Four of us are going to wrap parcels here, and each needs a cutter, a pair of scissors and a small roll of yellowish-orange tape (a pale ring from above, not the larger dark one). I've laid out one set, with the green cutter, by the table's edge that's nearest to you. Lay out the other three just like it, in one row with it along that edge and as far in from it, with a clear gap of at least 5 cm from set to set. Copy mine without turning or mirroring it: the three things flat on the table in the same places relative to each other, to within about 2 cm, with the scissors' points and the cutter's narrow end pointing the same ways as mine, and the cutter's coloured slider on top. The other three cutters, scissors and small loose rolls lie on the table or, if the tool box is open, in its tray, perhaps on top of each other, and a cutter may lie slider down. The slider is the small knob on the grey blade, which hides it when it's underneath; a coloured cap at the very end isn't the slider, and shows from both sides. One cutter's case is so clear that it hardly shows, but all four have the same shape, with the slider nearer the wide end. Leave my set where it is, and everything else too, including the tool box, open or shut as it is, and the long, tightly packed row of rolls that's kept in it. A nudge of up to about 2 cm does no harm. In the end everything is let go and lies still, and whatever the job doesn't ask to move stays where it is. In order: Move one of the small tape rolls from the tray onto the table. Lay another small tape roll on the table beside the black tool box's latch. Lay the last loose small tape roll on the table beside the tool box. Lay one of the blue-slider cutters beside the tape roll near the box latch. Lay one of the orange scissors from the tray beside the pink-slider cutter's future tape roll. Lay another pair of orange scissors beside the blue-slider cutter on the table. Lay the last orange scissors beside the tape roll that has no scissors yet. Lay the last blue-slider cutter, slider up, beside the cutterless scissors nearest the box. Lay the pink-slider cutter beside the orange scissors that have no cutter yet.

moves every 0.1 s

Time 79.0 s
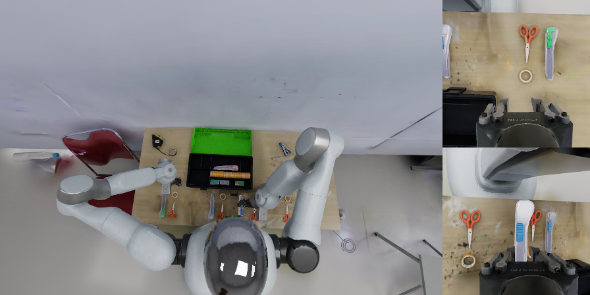C569 R529834295469595501405469502026e581682325 L439837321502600501400502500043e375706285

R513546510501498483490e493548515 L498501500
R510546511501500484490 L498501500
R510546511501500484490
R507545510501499488490e490549507
R504543508501499492490e505552503
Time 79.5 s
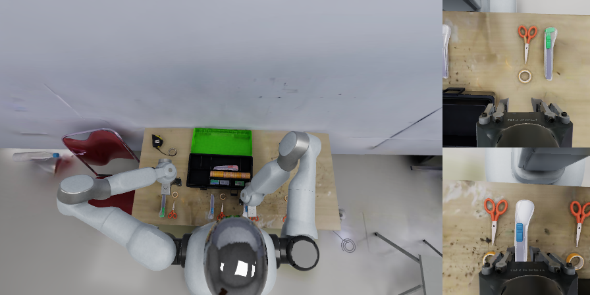C569 R538856300497600502400497500026e574704331 L438837321501600501400501499043e375706285

R500532502499501497490
R496520500
R495510500e513518498
R496507498e517517497
R495503497499501501516
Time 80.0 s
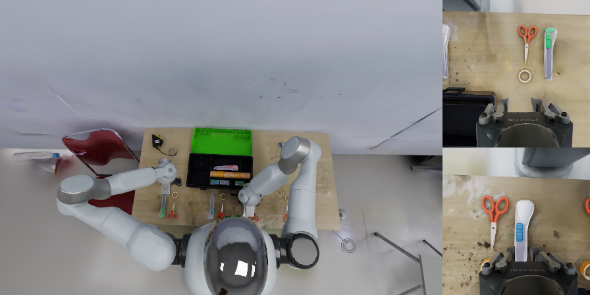C569 R538864301499600501400499501026e579716330 L438837321501600501400501499043e375706285

R495500499500500501516
R495500499500500501514
R500500500500500500506
R500500500
hold
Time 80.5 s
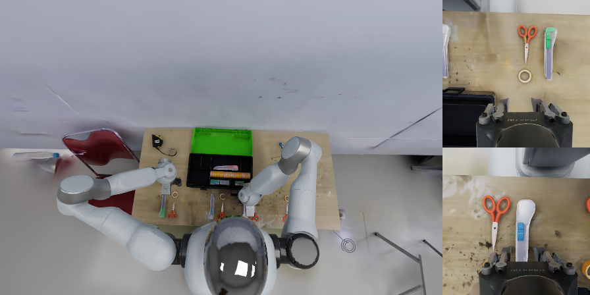C569 R539864301500600501400500501041e580716330 L438837321501600501400501499043e375706285

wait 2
R499493500
R499487500
R494471500499505500500
R490458500498511499500e525480495
R481450505497520498490e531482493
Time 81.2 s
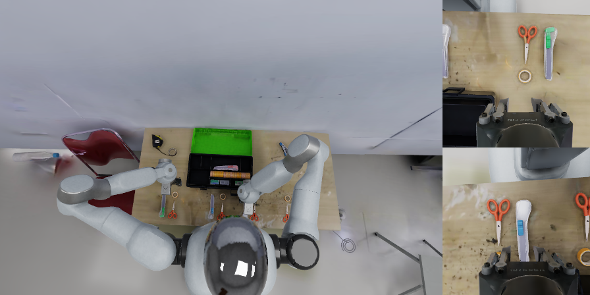C569 R539852301505600498401505514040e585710329 L438837321501600501400501499043e375706285

R477449505495528498490
R472448514495530499492
R474448520495531499500
R473456530495532499500
R474465536494532499500
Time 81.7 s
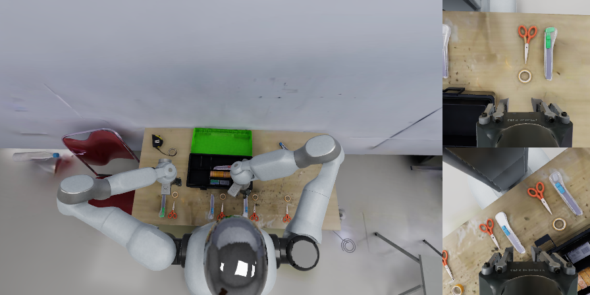C569 R529829306505598482424515563032e595704325 L438837321501600501400501499043e375706285

R474480546494532500500
R474491554494533501500e498503501
R476499561494533502500e493505503
R478500570495533502500
R478509572494532503500
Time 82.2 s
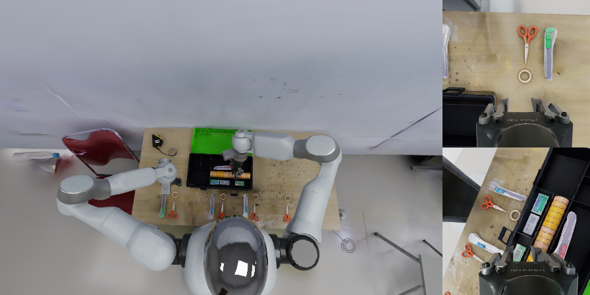C569 R518825332489595471470525592032e594707326 L438837321501600501400501499043e375706285

R477517572494531503500e477523508
R483520554496522502500e475516507
R491518540500514501500
R496511518500507501500
R497504506e495500501
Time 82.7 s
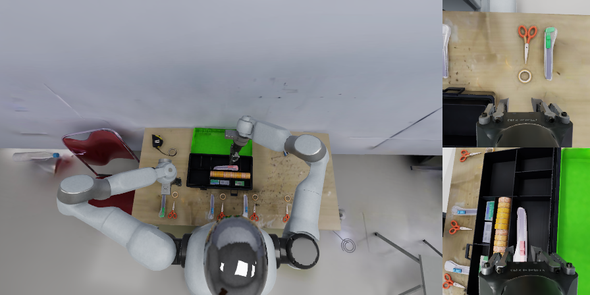C569 R513832352477593470497530595032e587715328 L438837321501600501400501499043e375706285

R496499501e495496501
R498499501
R498499501
R498499501
R498499501
R498499500
R498499500
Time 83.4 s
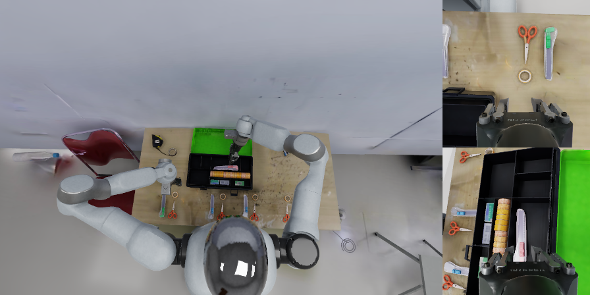C569 R513832352477593471497529596032e586715328 L438837321501600501400501499043e375706285

hold
hold
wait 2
R493506496500501502500
R486513493500502503500
R491520488500503501500e494505501
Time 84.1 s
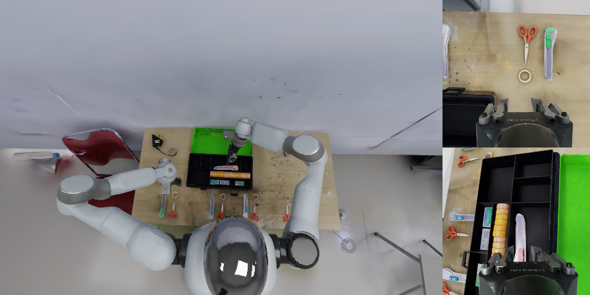C569 R509835351474592472498528596032e586717328 L438837321501600501400501499043e375706285

R498522488500503499500e493500501
R504521491501502498500
R504519493502502499500
R503515493
R503511495501501499500e492493502
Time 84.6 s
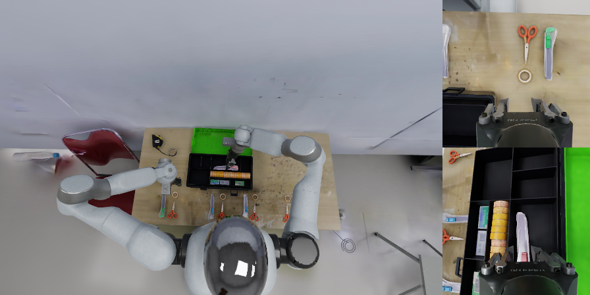C569 R508843348473593475502526597032e585718328 L438837321501600501400501499043e375706285

R502508499e490488503
R505506500503500498500
R503505501505500499500
R503503500507499500500
R503503502510498500500e502486500
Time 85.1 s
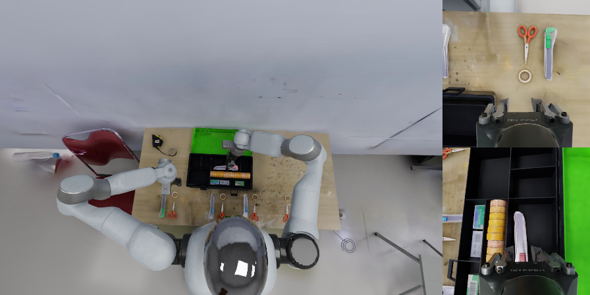C569 R508845349474595484502517599032e584714329 L438837321501600501400501499043e375706285

R503504503513497500500e500484500
R505506503513495499500
R506507503513495499500
R507507501508497498469
R509508499503499498469
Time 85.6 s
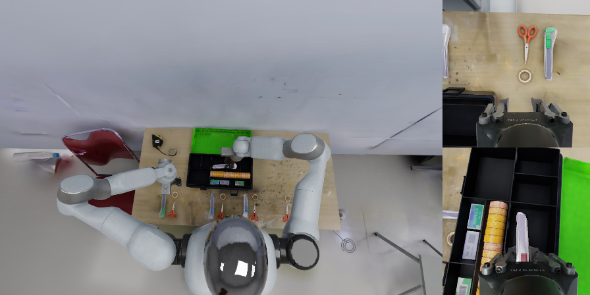C569 R506845351473596500495499600013e585709329 L438837321501600501400501499043e375706285

R511508502502500497479e495496501
R509507497e494495501
R509500498
R509493498
R506478498
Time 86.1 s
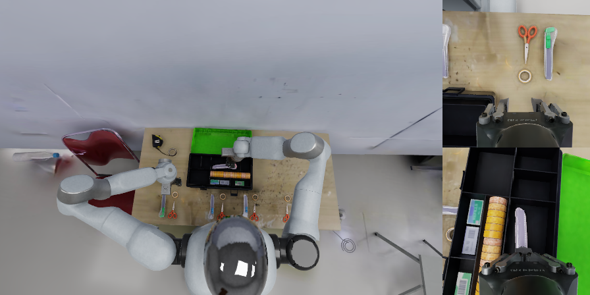C569 R509843350475597501495498600000e584706329 L438837321501600501400501499043e375706285

R503466500
R501469501
R501479500
R502491499
R501497500
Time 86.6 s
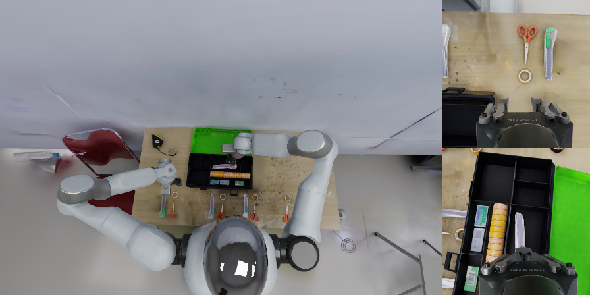C569 R509833351475597501495498600000e587698327 L438837321501600501400501499043e375706285

hold
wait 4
R497504499498499500537
R493507499497498500537
R494514499495498500530
R498519498494499500512
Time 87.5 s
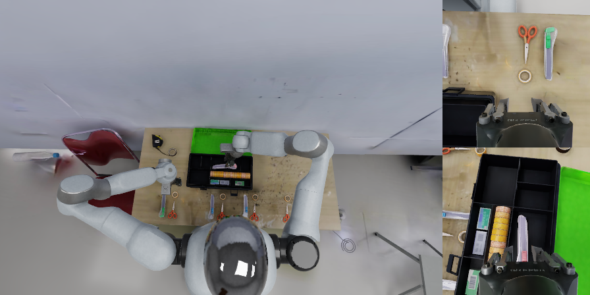C569 R507836350475597494493504600035e584701329 L438837321501600501400501499043e375706285

R501523500494500500500
R501523500494500500500
R501520501496500500500
R502517502
R501512501
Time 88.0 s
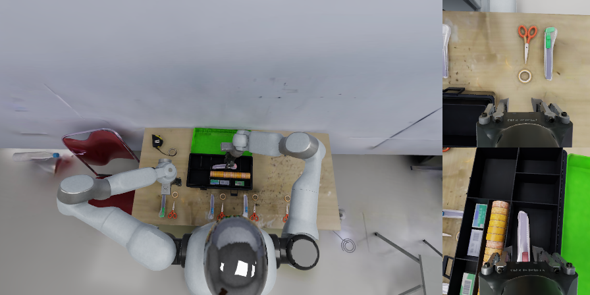C569 R507844349474596487494511599037e580708330 L438837321501600501400501499043e375706285

R501509500
R500505501505500499500
R501504502509500499500
R501502498508499500500
R501501500507499500500
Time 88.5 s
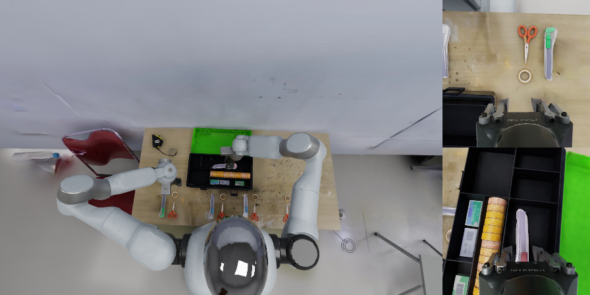C569 R507847351475597498494501600037e581709330 L438837321501600501400501499043e375706285

R500500500504499500463
R500500499501500500463
R500500501500500500473
R500499500500500500473
R500499500501500500473
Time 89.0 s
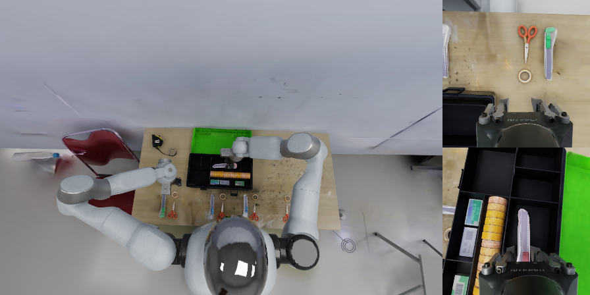C569 R507847351475597500494499600028e582708329 L438837321501600501400501499043e375706285

R500500500
R500494500
R500487501
R499473501
R499464500
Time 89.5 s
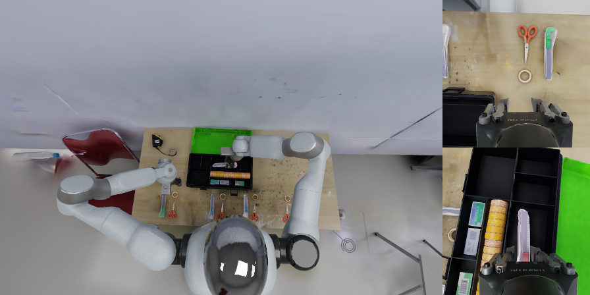C569 R507842350476597500494499600028e583705329 L438837321501600501400501499043e375706285

R499468501
R500478500
R501491498
R500496499
hold
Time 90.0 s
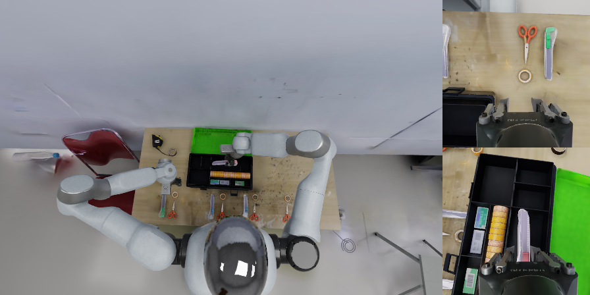C569 R507833351475597500494498600028e587698327 L438837321501600501400501499043e375706285

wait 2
R507494491497504500490
R513487482494508500490
R528482463490516498490
R539479447486523497490e540479482
R547487437484526496490e542481479
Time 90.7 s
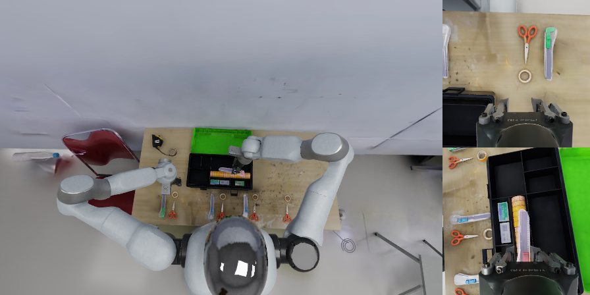C569 R518825334476597491522515596028e599693321 L438837321501600501400501499043e375706285

R552496438485527493490
R553501440487527492490
R550500443490527491490e535488475
R550500451495527491490e527480475
R551501456498526490490
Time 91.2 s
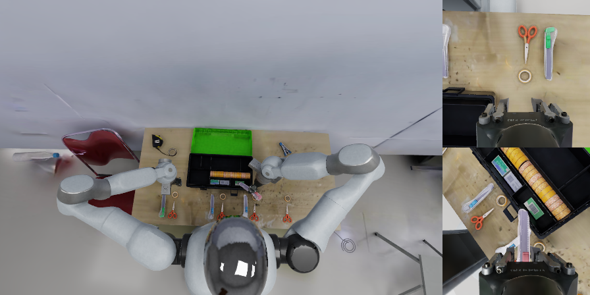C569 R541825308483597485568523570028e617688308 L438837321501600501400501499043e375706285

R551511462502527491490
R549520466505527491490e527505476
R549534469507528492490e527521480
R549543475510528493490
R549548476512529495490
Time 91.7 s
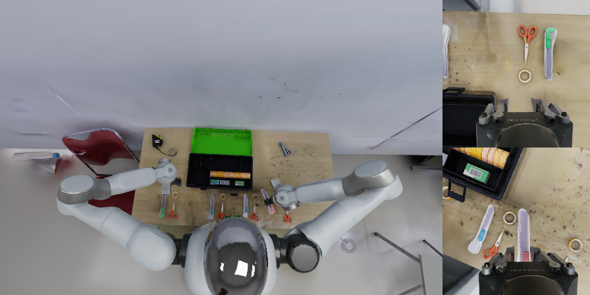C569 R564840298494599508596503529028e631696296 L438837321501600501400501499043e375706285

R547547478514528497490
R537543482510521498490
R529541485506514499490
R517531495504508499490
R512525495502505499490
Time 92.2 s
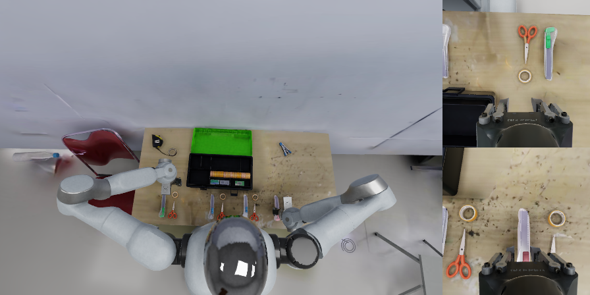C569 R577858293501597524600499501028e636715291 L438837321501600501400501499043e375706285

R504517499e487512517
R502513498e484508520
R501508499
R502506498
R501504499500500500514
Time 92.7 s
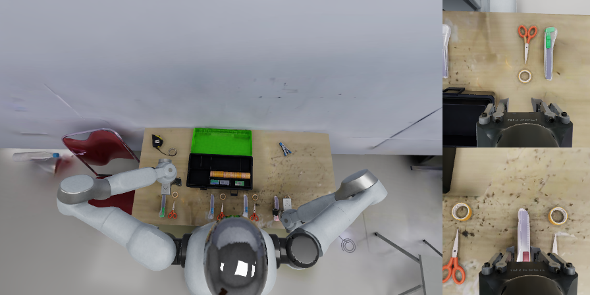C569 R578863293501597525600499500028e632719296 L438837321501600501400501499043e375706285

R500502500500500500514e491500511
R500501500500500500513e491499511
R501501500500499499505
R502501499
hold
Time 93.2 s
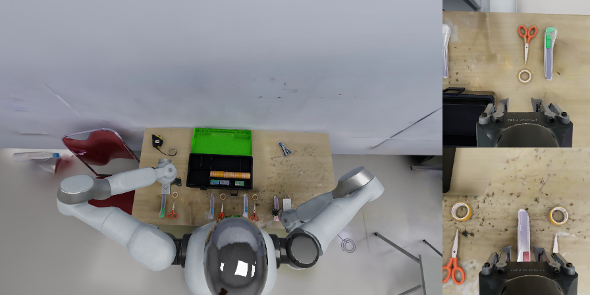C569 R578863293502597525600498500041e630719299 L438837321501600501400501499043e375706285

hold
hold
R501495500
R501490499
R499477507
R499467513
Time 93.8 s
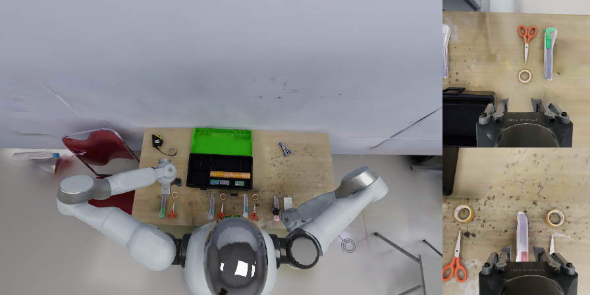C569 R578858294502597525600498500041e632713297 L438837321501600501400501499043e375706285

R498459534
R498456547
R496457559
R497462558
R497474545e503480489
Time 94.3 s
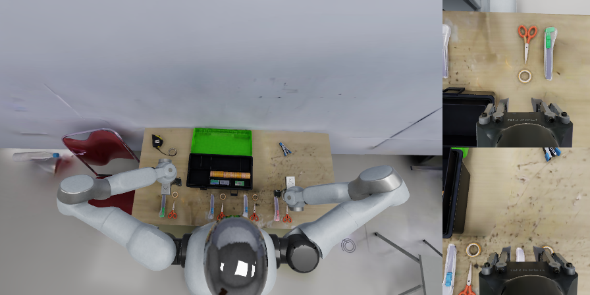C569 R578839316502597524600498500041e634693292 L438837321501600501400501499043e375706285

R499484533e503491493
R500494513
R499497507
hold
hold
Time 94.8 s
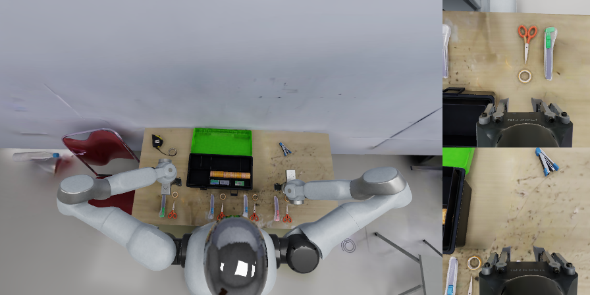C569 R579837322502597525600498500041e634691290 L438837321501600501400501499043e375706285

hold
hold
hold
hold
hold
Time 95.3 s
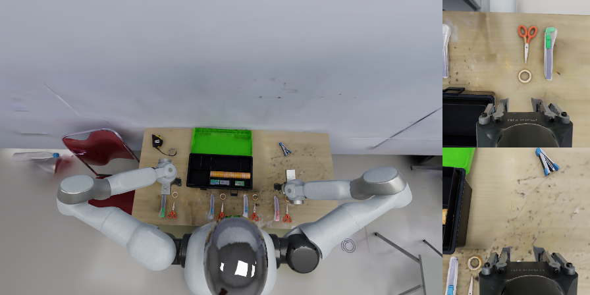C569 R578837322502597525600498500041e634691290 L438837321501600501400501499043e375706285

hold
hold
hold
hold
hold
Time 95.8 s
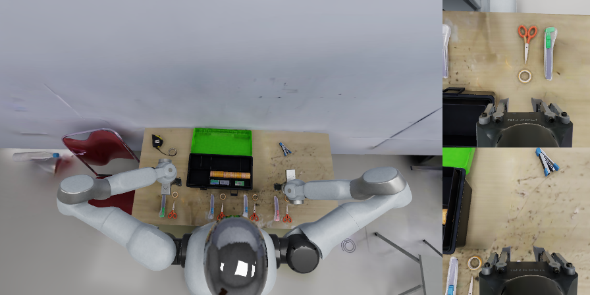C569 R578837322502597525600498500041e634691290 L438837321501600501400501499043e375706285

done
